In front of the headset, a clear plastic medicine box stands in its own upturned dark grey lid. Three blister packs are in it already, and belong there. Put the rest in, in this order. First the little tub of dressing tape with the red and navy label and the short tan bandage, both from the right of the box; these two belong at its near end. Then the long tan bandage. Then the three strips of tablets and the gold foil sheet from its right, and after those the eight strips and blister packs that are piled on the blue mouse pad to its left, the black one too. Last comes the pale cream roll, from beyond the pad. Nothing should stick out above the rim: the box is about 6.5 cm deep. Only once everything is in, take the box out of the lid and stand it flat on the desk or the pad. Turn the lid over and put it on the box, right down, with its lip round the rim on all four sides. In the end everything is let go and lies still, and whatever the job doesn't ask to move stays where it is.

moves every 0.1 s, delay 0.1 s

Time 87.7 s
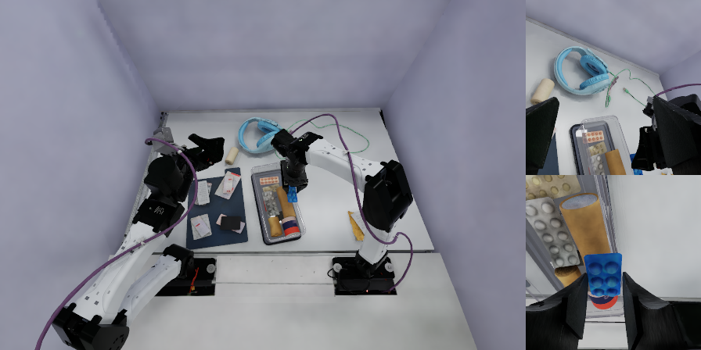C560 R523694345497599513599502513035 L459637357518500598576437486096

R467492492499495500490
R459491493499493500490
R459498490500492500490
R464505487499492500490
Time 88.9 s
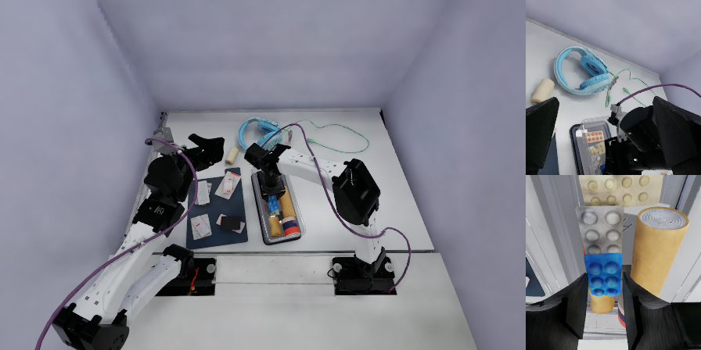C560 R507705342496599511597501526035 L459637357518500598576437486096

R496509501
R497508500
R498509499
R498509499
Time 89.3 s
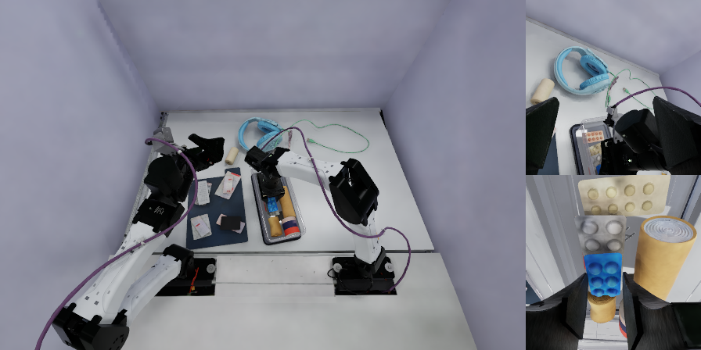C560 R507709342496599511597501526035 L459637357518500598576437486096

R499509499
R498506499
R498503498
R498500498
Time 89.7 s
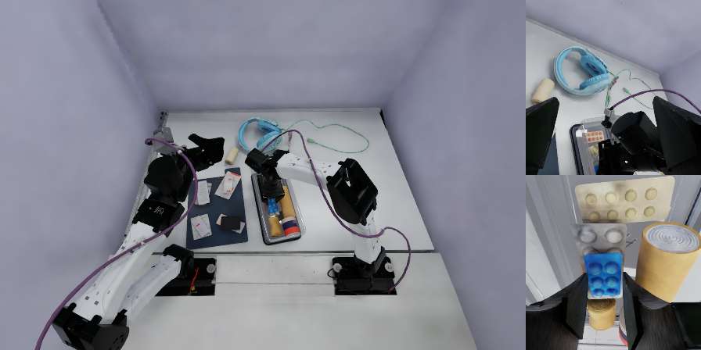C560 R507711342496599511597501526035 L459637357518500598576437486096

R498500498
R499500498
R498500498
R499500499
R500499499500501501514
R502499500500501501509
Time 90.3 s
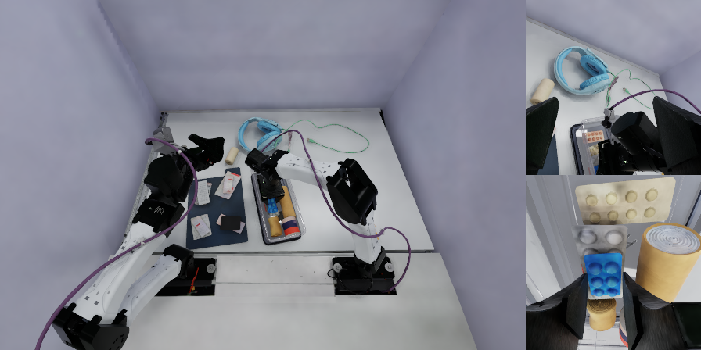C560 R507712342495599511597502526035 L459637357518500598576437486096

R502496500500501501507
R500490500
R499474500
R499460500
